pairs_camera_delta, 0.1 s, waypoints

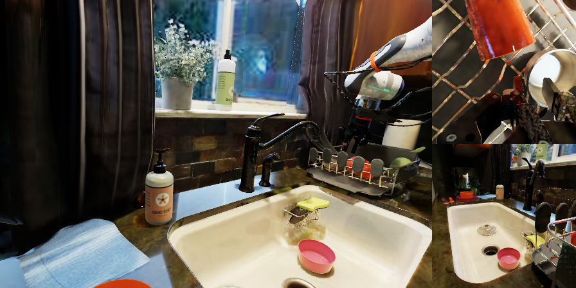R 592 26 928, -22 95 20, -95 -26 17, 29. Camera 310, 7 -98 -20

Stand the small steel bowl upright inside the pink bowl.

position x=-4 y=-3 z=+4 rotation rx=+1.8 ry=+0.7 rz=+1.8 grip=+1
